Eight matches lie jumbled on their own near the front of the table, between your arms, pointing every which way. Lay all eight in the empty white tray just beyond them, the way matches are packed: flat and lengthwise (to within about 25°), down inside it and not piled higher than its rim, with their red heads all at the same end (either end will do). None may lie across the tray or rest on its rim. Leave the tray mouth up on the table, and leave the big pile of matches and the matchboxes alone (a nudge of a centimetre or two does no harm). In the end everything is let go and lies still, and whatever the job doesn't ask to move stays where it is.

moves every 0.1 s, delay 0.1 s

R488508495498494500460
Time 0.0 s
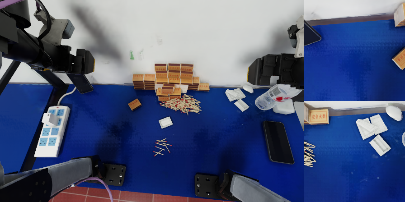C564 R573582307505588548599501489093 L440583321506588546599499489093

R476516489496488500460
R471518486495486500460
R467515483497483499460
R466514482497482499464
R468515482497483499483
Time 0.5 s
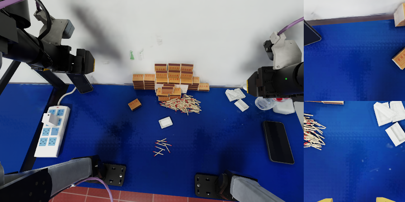C564 R565590303498592540600501502016 L440583321506588546599499489093

R468516483497483499500
R467517483496482499500
R469516484497483498500
R470516484497483498500
R471518484497483497500
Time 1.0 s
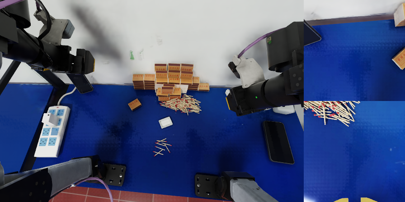C564 R551599296489595531597503526003 L440583321506588546599499489093

R473517485497485497500
R473518485497485497500
R473519485498485496500
R475518485498486496500
R475518486498487496500
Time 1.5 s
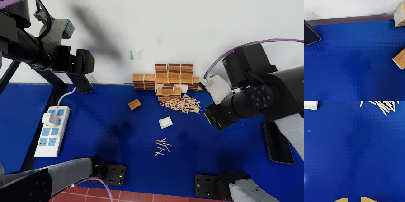C564 R537609289486597520587503549003 L440583321506588546599499489093

R474519487498487496500
R476519487498488496500
R475522487497488496500
R475524488496488495500
R476524490496488495500
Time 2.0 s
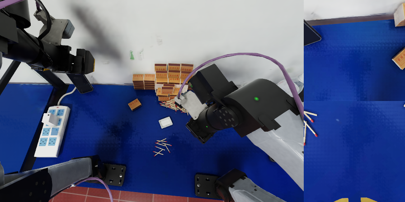C564 R526617282486598512574502567003 L440583321506588546599499489093

R475526490497488494500
R475527489497487494500
R476525489498487494500
R477527490498487494500
R478527491498487494500
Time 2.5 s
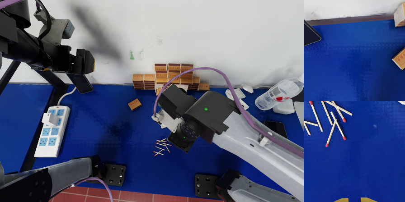C564 R515628277491599504558503581003 L440583321506588546599499489093

R480527491498488494500
R487519494499492495500
R491516496500493496500
R493515497500493496500
R495517495499492495500
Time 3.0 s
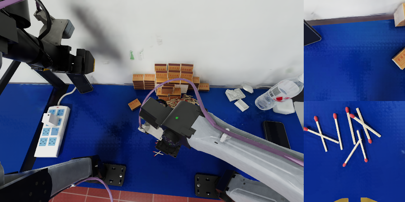C564 R507636274494600501547502588003 L440583321506588546599499489093

R497516495499492495500
R498513496500493495500
R499511496500494496500
R499511496499494495500
R501510496499494495500
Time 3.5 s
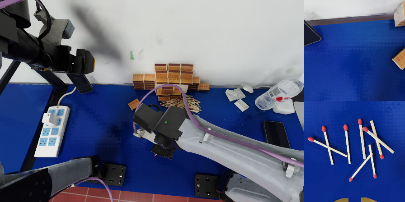C564 R504641272496600500541502591003 L440583321506588546599499489093

R501510496499494495500
R501508496500495496500
R503506497500496496500
R505505497499497496500
R506503498499497496500
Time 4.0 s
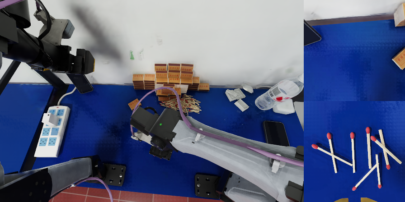C564 R502643272496600499537502593003 L440583321506588546599499489093

R506503497499498496500
R506503497499498496500
R506503497499498496500
R506503497499498496500
R506503497499498496500
R507503497499498495500
R507503497499498495500
R506503497499498496500
R506501497499499496500
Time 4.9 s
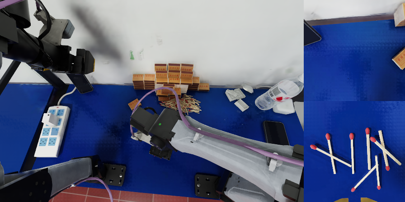C564 R502644272497600499536502593003 L440583321506588546599499489093

R506501497499499496500
R506501497499499496500
R506501497499499496500
R506501497499499497500
R505501497499499497500
R505500497499499497500
R505500497499499497500
R505500497
R505500496
R505500496
R504500497
R504500498
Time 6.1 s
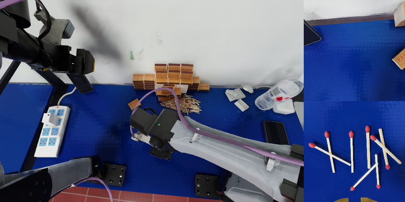C564 R503644272499600499536501593003 L440583321506588546599499489093

R504500498
R508502505502496501500
R512504511504493504500
R510504511505494504500
R506500516507494507500
R500497519509494510500
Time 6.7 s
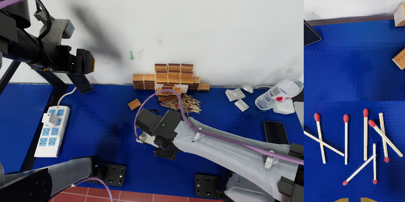C564 R507647272501600499530501595003 L440583321506588546599499489093

R501498519508494510500
R501497517508495509500
R498499513505496507500
R497500509503498504500
R497502507502499503500
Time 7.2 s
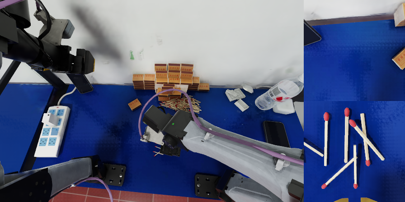C564 R509649275496600503524498597003 L440583321506588546599499489093

R498504505500500501500
R499505504
R499504504
R498502504
R498501504
